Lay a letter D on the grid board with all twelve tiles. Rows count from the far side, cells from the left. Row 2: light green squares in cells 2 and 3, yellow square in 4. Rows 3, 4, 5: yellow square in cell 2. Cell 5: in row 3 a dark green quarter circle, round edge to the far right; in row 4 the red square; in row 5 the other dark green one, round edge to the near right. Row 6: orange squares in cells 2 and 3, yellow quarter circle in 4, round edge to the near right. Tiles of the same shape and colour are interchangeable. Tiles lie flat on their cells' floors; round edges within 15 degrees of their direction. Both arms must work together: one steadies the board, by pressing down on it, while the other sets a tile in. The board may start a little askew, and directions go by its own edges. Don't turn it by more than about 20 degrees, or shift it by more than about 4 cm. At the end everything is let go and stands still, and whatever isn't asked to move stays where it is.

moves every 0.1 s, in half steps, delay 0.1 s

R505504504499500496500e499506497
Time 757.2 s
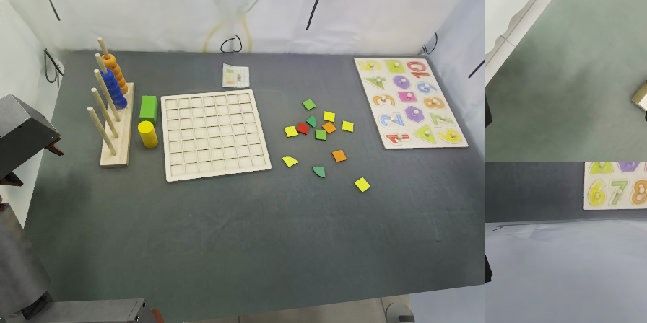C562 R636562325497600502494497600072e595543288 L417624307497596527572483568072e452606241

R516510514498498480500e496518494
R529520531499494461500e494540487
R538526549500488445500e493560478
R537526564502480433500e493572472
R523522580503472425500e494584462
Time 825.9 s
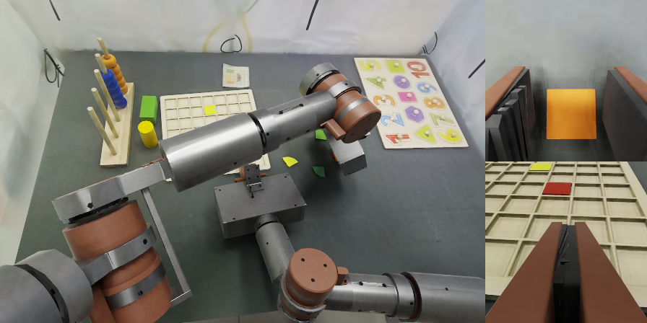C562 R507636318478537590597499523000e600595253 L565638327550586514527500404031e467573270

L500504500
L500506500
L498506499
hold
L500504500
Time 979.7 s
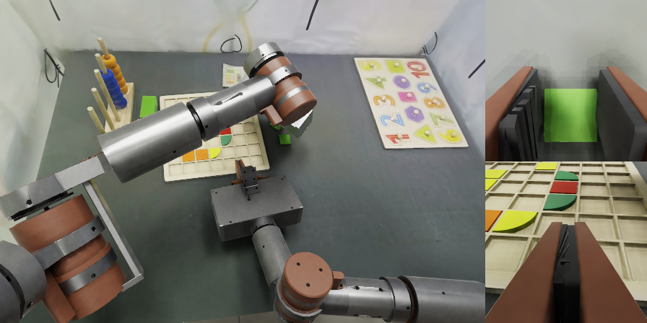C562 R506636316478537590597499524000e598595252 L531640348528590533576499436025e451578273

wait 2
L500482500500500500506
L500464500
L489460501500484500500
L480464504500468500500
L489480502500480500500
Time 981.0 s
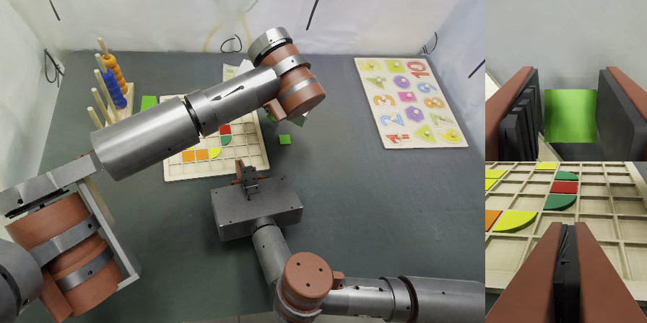C562 R506636316478537590597499524000e598595252 L521632349520590538590499456025e447580272

L306518528497426501500e424548474
L290514520501422503500e420548468
L316506511506434502500e430540470
L377502502504458501500e453526477
L452504498500486500500e480510491
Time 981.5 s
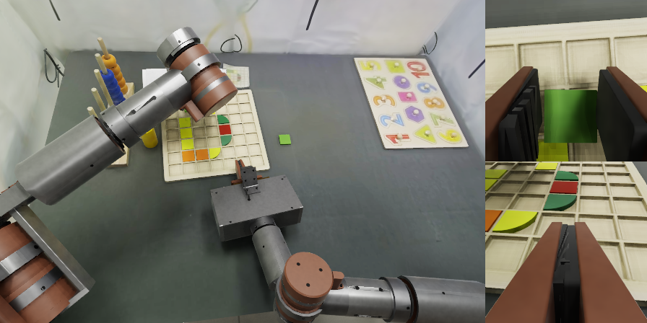C562 R506636316478537590597499524000e598595252 L473635354493590543599500516025e431589267

L492502499
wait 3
L503502499
L503504499
L503504499
L503504499
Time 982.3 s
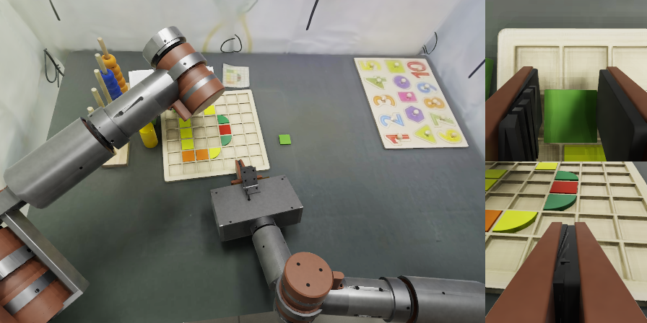C562 R506636316478537590597499524000e598595252 L472636354493590543599500517025e430590265

L503504499
L504504499
L504504499
L503504499
L503504499
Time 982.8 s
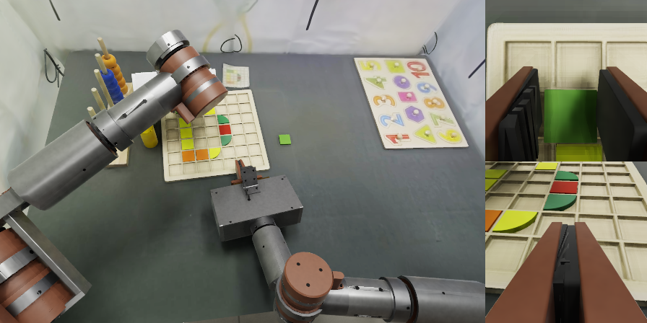C562 R506636316478537590597499524000e598595252 L473637354493590543599500517025e430591265

L503504499
hold
L503502499
L503504499
hold
hold
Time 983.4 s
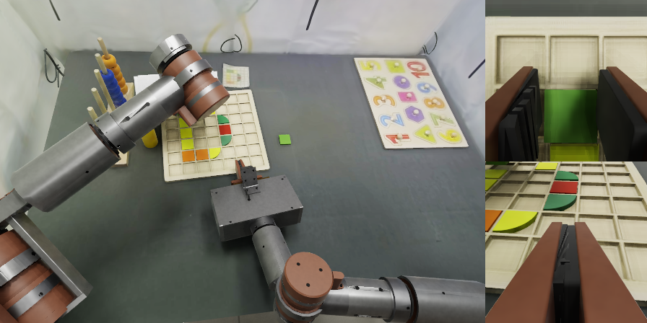C562 R506636316478537590597499524000e598595252 L474638353493590543599500517025e431591265

hold
hold
L502502501
L502502501
L503502499
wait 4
L502502501
hold
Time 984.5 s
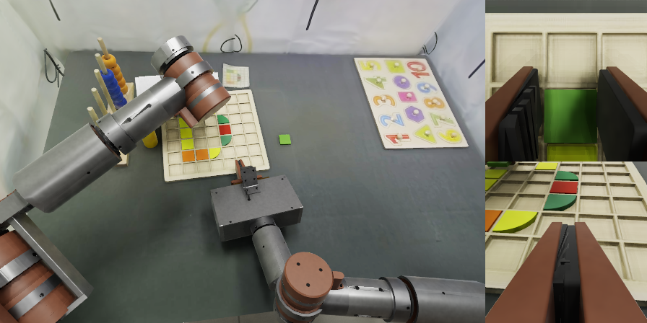C562 R506636316478537590597499524000e598595252 L475638353493590543599500517025e431591265

hold
hold
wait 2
L500500500500498500514
L500500500500498500506
hold
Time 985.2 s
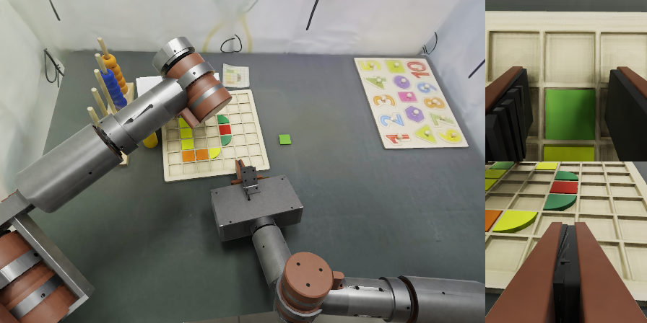C562 R506636316478537590597499524000e598595252 L475638353493590543598500517033e431591265

hold
hold
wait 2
L500466500
L500430500
L503452503
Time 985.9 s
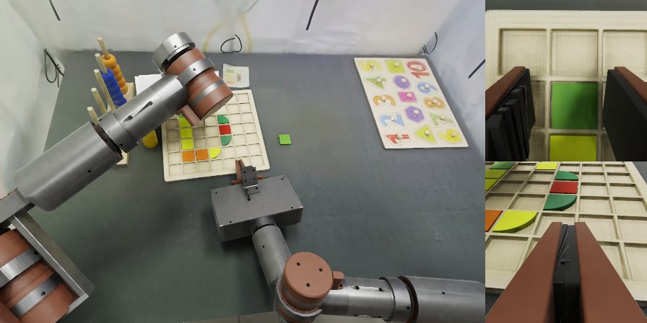C562 R506636316478537590597499524000e598595252 L475632353492590542598500518031e432590266

L501488503
hold
hold
L504502499500504500500e500500500
L511504498497510501500e502500501
L523508495495516502500e507496505
